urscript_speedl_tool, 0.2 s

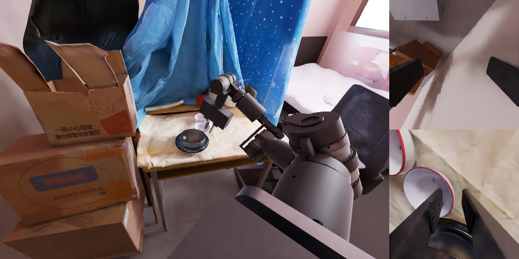R 86 550 707, -19 97 17, 73 26 -64, 26. L -507 260 -279, -17 96 20, -62 5 -78, 86. Base. Head -51 37. Camera 591, 1 62 79, 100 -2 0

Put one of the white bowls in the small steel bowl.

speedl(in_tool([-0.003, 0.004, 0.042, -0.01, -0.01, 0.00]), a=5) # right
rq_move(255) # right
speedl(in_tool([0.000, 0.000, 0.000, 0.00, 0.00, 0.00]), a=5) # left
rq_move(0) # left
set_base([0.000, 0.000, 0.00])
set_head([0.00, 0.00])
